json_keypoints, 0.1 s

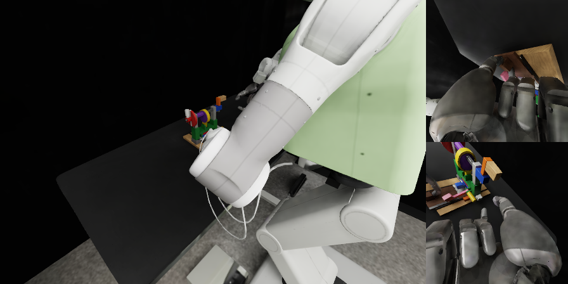R 424 -163 162, 67 68 -31, 51 -12 85, 29, tips -46 -77 197, -44 -114 198, -24 -79 96, -4 -83 91, 16 -88 80. L 344 31 34, -6 -52 -85, 99 -11 0, 23, tips -43 78 196, -43 111 196, -25 76 99, -5 79 94, 14 82 85. Camera -67 610 564, 53 -62 -57, -76 -65 0
{"right": {"points": [343.5, -244.4, 199.1, 411.0, -160.0, 141.5, 436.2, -166.0, 183.2], "thumb": [-46.3, -76.9, 197.1], "index": [-43.7, -113.6, 197.7], "middle": [-23.9, -78.6, 96.1], "ring": [-4.3, -82.7, 90.8], "little": [16.3, -88.3, 79.6]}, "left": {"points": [351.2, 93.1, 137.0, 365.4, 28.7, 34.4, 322.3, 33.5, 34.6], "thumb": [-43.0, 78.3, 195.6], "index": [-43.2, 111.0, 196.2], "middle": [-24.8, 76.3, 99.4], "ring": [-4.7, 78.7, 94.2], "little": [14.1, 82.2, 84.5]}}

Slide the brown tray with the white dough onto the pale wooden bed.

{"right": {"points": [343.5, -244.4, 199.0, 410.5, -159.8, 140.7, 436.8, -166.1, 184.1], "thumb": [-46.1, -77.3, 197.0], "index": [-43.4, -112.8, 197.4]}, "left": {"points": [351.4, 93.1, 136.9, 353.8, 30.0, 34.4, 333.9, 32.2, 34.5], "thumb": [-43.3, 77.6, 195.9], "index": [-43.2, 111.1, 196.2], "ring": [-4.8, 78.8, 94.1]}}
